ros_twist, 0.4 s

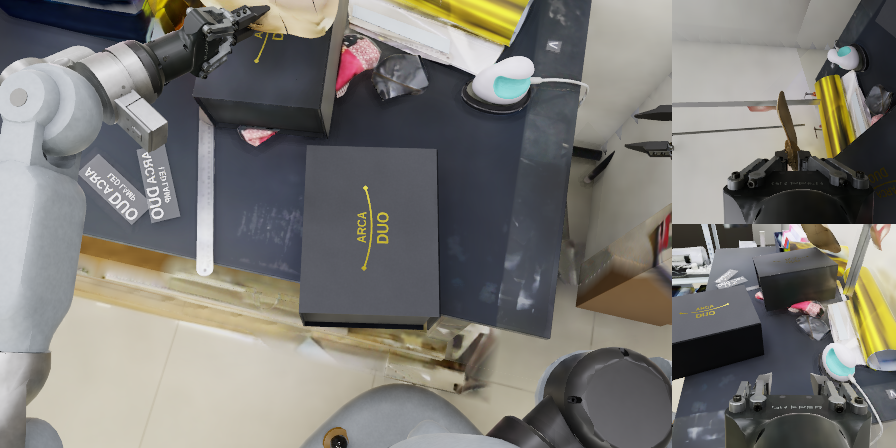R 168 -596 270, 70 33 -64, 43 -90 0, 47. L 590 -284 385, 0 -95 -31, 1 31 -95, 12. Camera 150 -17 1091, 23 -20 -95, -66 -75 0

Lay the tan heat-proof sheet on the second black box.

right_twist: {linear: {x: 0.000, y: 0.000, z: 0.000}, angular: {x: 0.00, y: 0.00, z: 0.00}}
right_gripper: {position: 0.046}
left_twist: {linear: {x: 0.006, y: -0.001, z: -0.149}, angular: {x: 0.00, y: 0.00, z: 0.00}}
left_gripper: {position: 0.000}
